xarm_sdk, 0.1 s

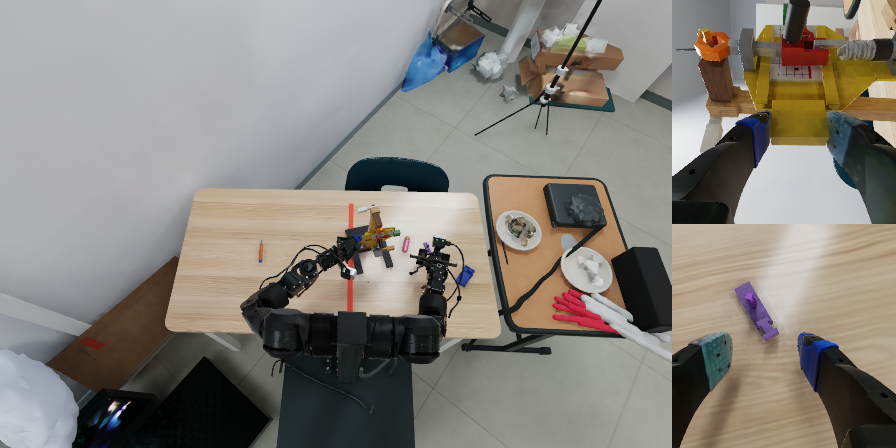R 397 -308 41, 68 -13 -72, -19 -98 0, 41. L 351 -30 225, 57 -82 0, -3 -2 -100, 34. Camera -160 24 1328, 46 2 -89, 4 -100 0
right.set_servo_cartesian([396.7, -308.0, 40.8, 180.0, -44.1, -10.8])
right.set_gripper_position(371)
left.set_servo_cartesian([350.8, -30.1, 224.5, -90.0, -2.0, -145.6])
left.set_gripper_position(309)

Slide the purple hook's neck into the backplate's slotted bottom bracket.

right.set_servo_cartesian([400.5, -308.6, 31.9, 180.1, -44.0, -10.9])
right.set_gripper_position(366)
left.set_servo_cartesian([350.9, -30.0, 224.6, -89.9, -1.9, -145.6])
left.set_gripper_position(3)
